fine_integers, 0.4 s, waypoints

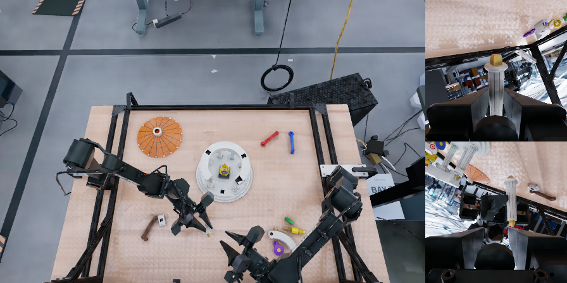R -218 -21 181, 61 73 -30, -77 45 -46, 32. L -180 41 120, -63 -69 -37, 59 -73 35, 18. Camera -265 1 1040, 41 3 -91, 1 -100 -2
-21775,-2112,18100,-11970,14599,2583,3207,-18021,4129,12042,21176,4810,-12182,1754

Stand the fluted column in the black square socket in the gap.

-21744,-2098,18114,-11967,14601,2574,3064,-17966,2855,12666,20269,4285,-12798,0
